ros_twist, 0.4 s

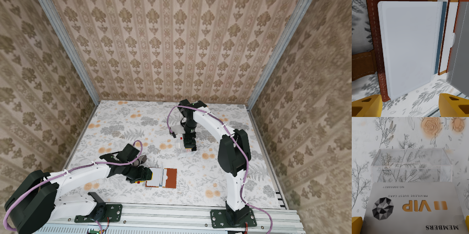R 346 -89 115, -2 13 -99, 99 15 0, 85. L 148 106 44, -3 -56 -83, 0 -83 56, 47. Camera -116 -40 837, 65 1 -76, 3 -100 1

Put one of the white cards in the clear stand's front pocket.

right_twist: {linear: {x: -0.005, y: 0.014, z: -0.057}, angular: {x: 0.00, y: 0.00, z: 0.00}}
right_gripper: {position: 0.083}
left_twist: {linear: {x: 0.010, y: -0.008, z: -0.032}, angular: {x: 0.01, y: 0.00, z: -0.02}}
left_gripper: {position: 0.048}
